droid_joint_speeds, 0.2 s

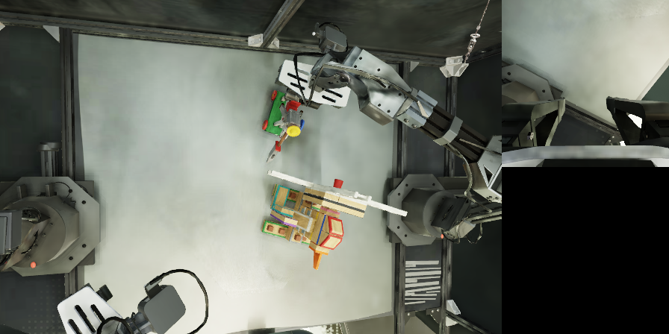R joints -35 32 -18 -1 77 73, 282 -58 85, -1 0 -100, 29 96 -1, 22. L joints -32 -30 35 -1 85 -60, -110 303 198, -5 -2 -100, -85 -52 5, 50. Camera 144 198 711, -3 -24 -97, 1 -97 24

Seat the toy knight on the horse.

[-0.07, 0.05, -0.09, 0.00, 0.04, -0.06, 1.00, 0.00, 0.00, 0.00, 0.00, 0.00, 0.00, 0.08]
